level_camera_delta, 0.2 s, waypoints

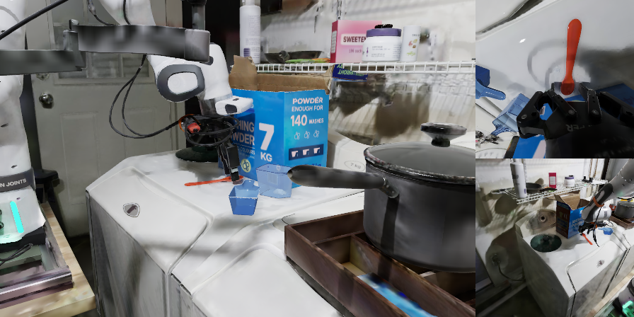R -16 287 983, 19 98 5, -28 0 96, 59. Camera 307, 0 24 97, 100 0 0

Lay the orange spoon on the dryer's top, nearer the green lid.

R504509504501499500460
